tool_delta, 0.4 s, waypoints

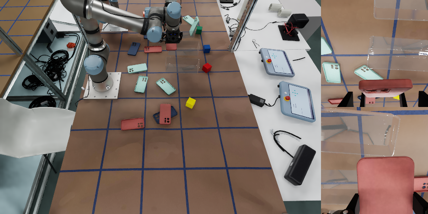R 64 795 980, -1 94 35, -100 0 -2, 73. L 62 755 1044, 2 82 -57, 100 -1 2, 88. Camera 1006, -1 87 50, 100 1 0

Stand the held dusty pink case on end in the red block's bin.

R500500500500500500478 L501500521501500499463
